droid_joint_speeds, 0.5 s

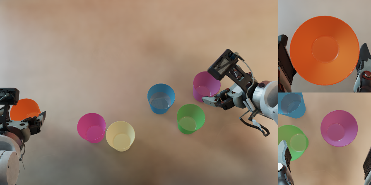R joints -68 -54 79 -107 -45 -16 67, 493 -210 163, 57 43 -71, 60 -80 0, 103. L joints 74 -79 -96 -95 74 -15 -58, 528 302 93, 70 -13 -70, -18 -98 0, 85. Camera 191 50 994, 36 -7 -93, -18 -98 0

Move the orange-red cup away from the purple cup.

[0.00, 0.00, 0.00, 0.00, 0.00, 0.00, 0.00, 0.13, 0.04, 0.01, 0.00, 0.09, 0.02, -0.03, 0.13, 0.52]
